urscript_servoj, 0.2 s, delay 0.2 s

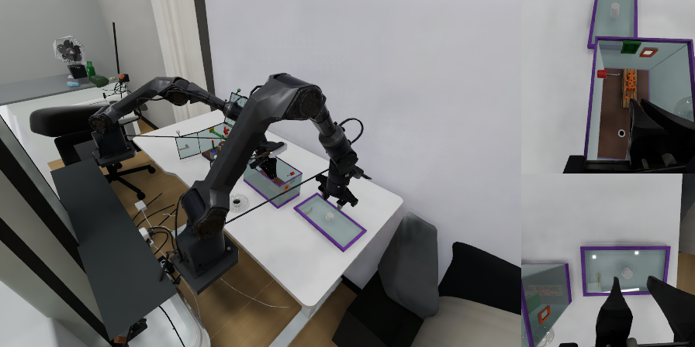R joints -15 127 -72 16 26 -22, 420 -378 93, 23 6 -97, -7 -99 -8, 47. L joints -38 154 -120 -33 43 71, 387 -132 80, 1 -52 -86, -100 0 -1, 10. Camera -149 -625 653, 55 57 -61, 72 -69 0
servoj([-0.2585, 2.2246, -1.2485, 0.2776, 0.4589, -0.3827]) # right
rq_move(134) # right
servoj([-0.6646, 2.6926, -2.0873, -0.5709, 0.7506, 1.2449]) # left
rq_move(231) # left

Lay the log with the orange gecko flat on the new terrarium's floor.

rq_move(131) # right
servoj([-0.6280, 2.5168, -1.9256, -0.5718, 0.7776, 1.2735]) # left
rq_move(255) # left
